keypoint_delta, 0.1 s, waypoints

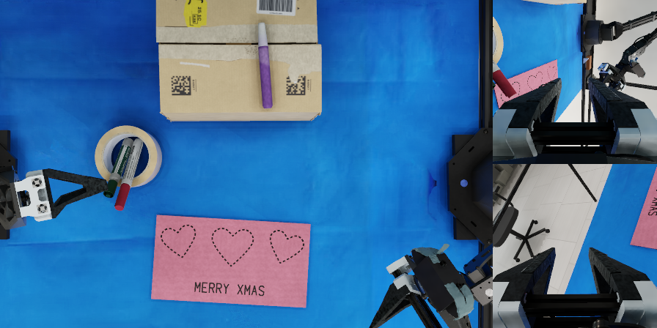R 206 679 -225, -71 36 -60, -35 57 74, 40. L -189 643 -6, 91 36 20, 37 -93 0, 31. Camera 851, 2 100 3, 100 -2 0

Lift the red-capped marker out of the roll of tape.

R498497499502496497498501503 L500504492491528504489516488
